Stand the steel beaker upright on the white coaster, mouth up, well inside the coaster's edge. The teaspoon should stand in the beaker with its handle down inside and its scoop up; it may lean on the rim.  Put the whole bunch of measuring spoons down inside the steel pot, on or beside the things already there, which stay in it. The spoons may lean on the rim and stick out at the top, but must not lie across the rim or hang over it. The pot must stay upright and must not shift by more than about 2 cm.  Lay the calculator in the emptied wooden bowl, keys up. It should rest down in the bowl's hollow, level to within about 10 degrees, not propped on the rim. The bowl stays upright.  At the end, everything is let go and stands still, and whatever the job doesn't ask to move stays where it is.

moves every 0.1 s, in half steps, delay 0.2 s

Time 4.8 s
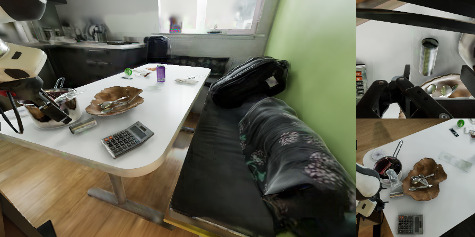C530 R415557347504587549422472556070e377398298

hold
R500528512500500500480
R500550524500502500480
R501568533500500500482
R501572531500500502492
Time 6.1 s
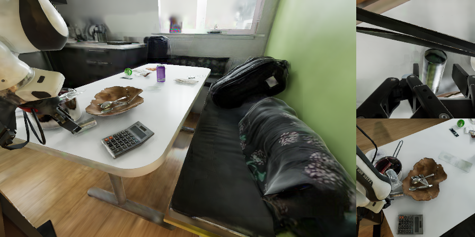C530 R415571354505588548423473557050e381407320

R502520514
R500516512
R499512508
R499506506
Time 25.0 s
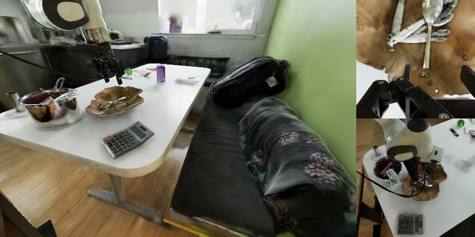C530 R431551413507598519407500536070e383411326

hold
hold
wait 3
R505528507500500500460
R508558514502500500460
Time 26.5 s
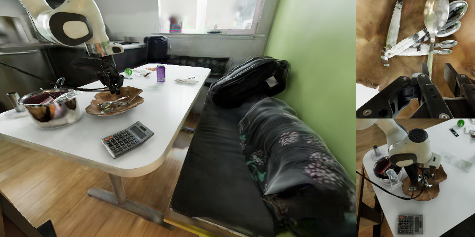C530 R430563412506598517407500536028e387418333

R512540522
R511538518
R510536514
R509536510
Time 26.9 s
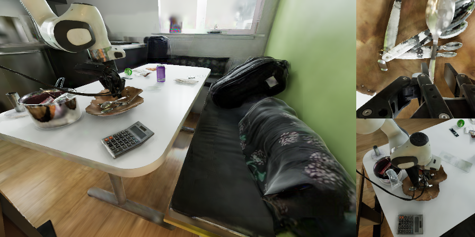C530 R431567413506598518407499536028e388421335

R509532510
R508526512
R508522514
R508518514
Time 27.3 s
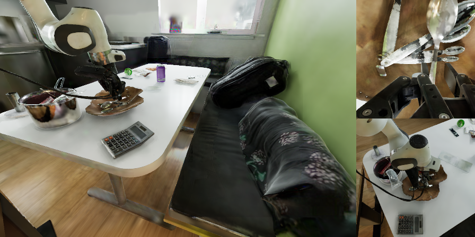C530 R431570413506598518407499536028e389422336

R508518514
R510518514
R508516512
R507514509
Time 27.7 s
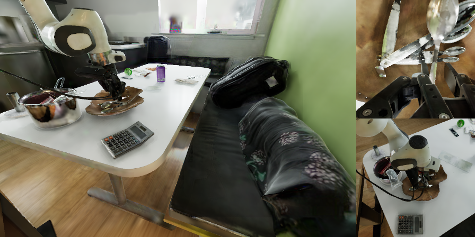C530 R431570413506598518407499536028e389422337

R505510507
R502506502
hold
R500496502
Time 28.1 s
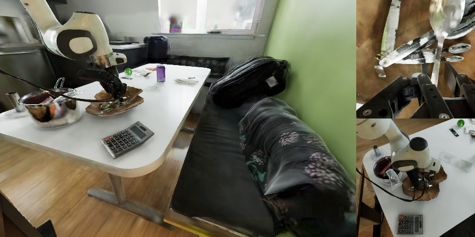C530 R432572414507598519407499536028e390424338

R500494502
R498494500
R498494498
R498496498
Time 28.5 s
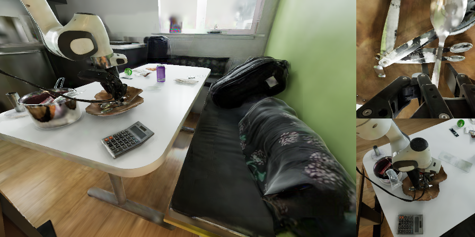C530 R432573415507598519407499536028e390425338

R498496498
R498496498
R498496498
R498496498
R498496498
R498496498
R498496498
R499496496
R497498495
R497498495
R497500495
R497500495
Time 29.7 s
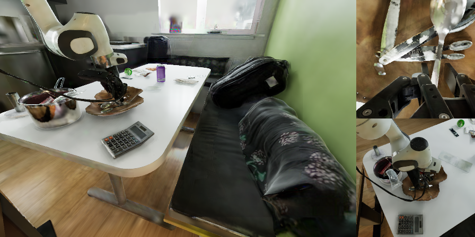C530 R432572415507598520407499536028e390425338

R497500495
hold
hold
hold
hold
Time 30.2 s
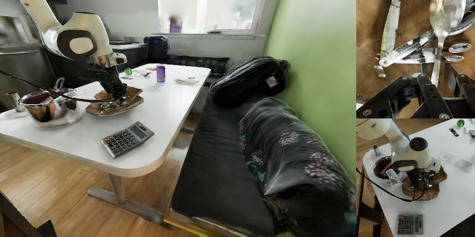C530 R432572414507598519407499536028e390424338

hold
R500500502500500500472
R500500502500500500472
R500500502500500500475
R500500502500500500485
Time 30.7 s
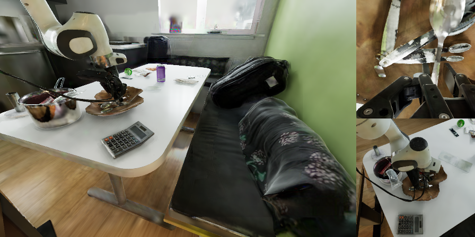C530 R432572414507598519407499536020e390424338

R500500500498500500492
R502500500500500500492
R502500500498500500492
hold
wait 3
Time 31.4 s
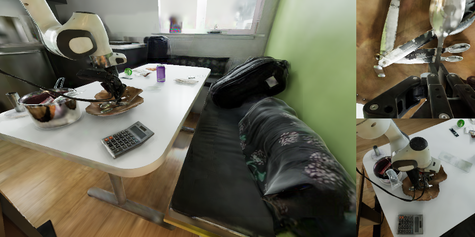C530 R432572414507598519406500535008e390424338

hold
hold
hold
hold
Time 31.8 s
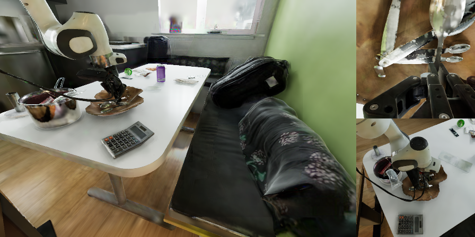C530 R432572414507598519406500535008e390424338

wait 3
R500480500
R500456500
R496426499496500501492
R492400497489498502492
R477376490481496503492
R464360484475494506492
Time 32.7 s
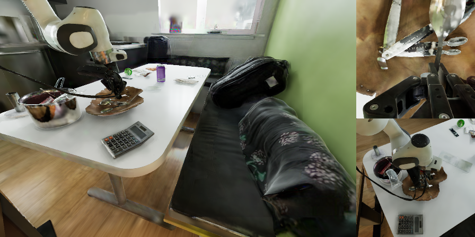C530 R432567415506598517407500536008e388421336

R449354479470494507492
R440354473466494506492
R430362470462492506492
R424372469460492507492
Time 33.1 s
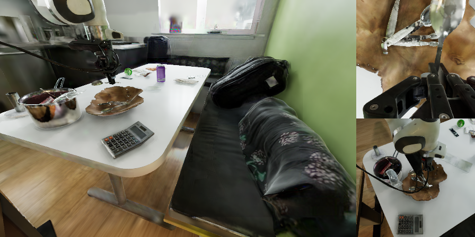C530 R427548413502600504406501534008e381412328

R408392468458492507492
R398410468456490507492
R399438473459490505492
R404460478462492506492
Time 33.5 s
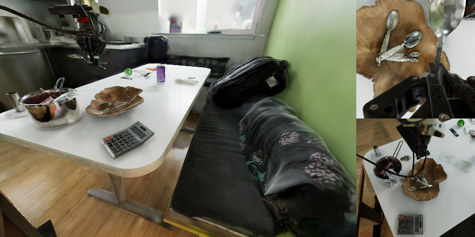C530 R413527408497598483405502530008e375406321

R414476481467492504492
R447492491477494502492
R448502495477494502492
R441506492475494504492
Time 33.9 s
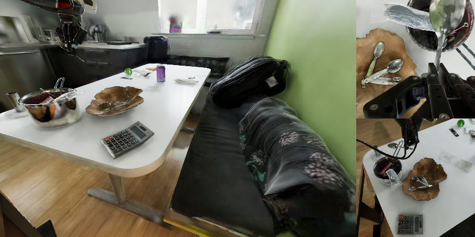C530 R397519402494593464403503526008e372406321

R425506489471492505492
R439508500479494505492
R433512503479494505492
R427514498477496506492
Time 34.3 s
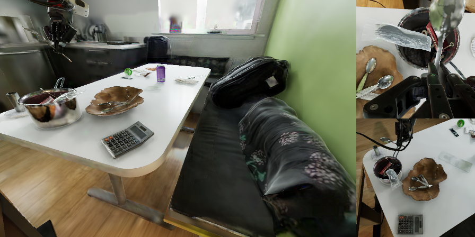C530 R387517398493587452403505523008e370408324

R414514493472496509492
R431516502478498508492
R424518503478498508492
R419518500476498510492
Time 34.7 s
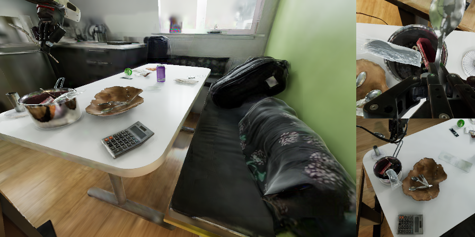C530 R377516395494580440402506519008e368410329

R406518494474498512492
R425520501480498511492
R421524501480498511492
R417526498478500510492
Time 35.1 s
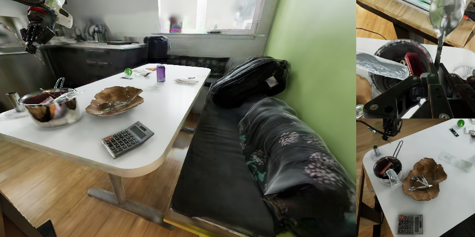C530 R367517392493572431401506516008e366414334

R404528494476500510492
R423526501482500509492
R423536501482500509492
R421542499480502511492
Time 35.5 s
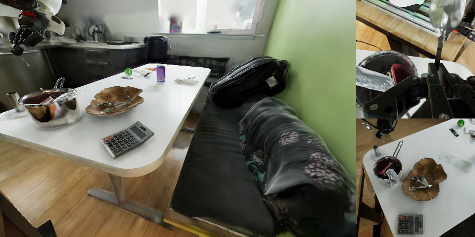C530 R356518389493563423401505513008e364418339

R412550495478502510492
R429544500482502509492
R435556501484502509492
R442560504484502509492
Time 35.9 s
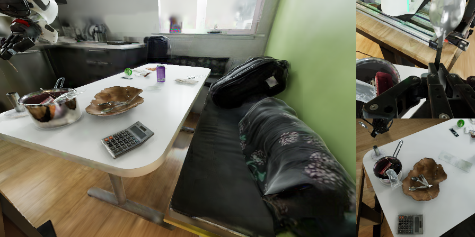C530 R346522386493555417401504511008e361424344

R446560505486502510492
R452558506486502508492
R460554507491504507492
R466548510493504507492
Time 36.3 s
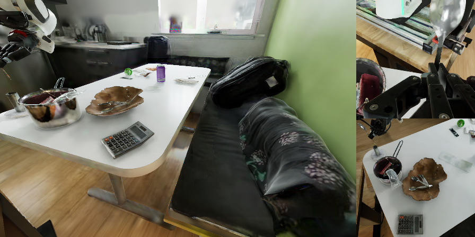C530 R340529385494549413400503509008e359430348

R472540511495506507492
R474534512497506508492
R476532510497506508492
R476530508497504506492
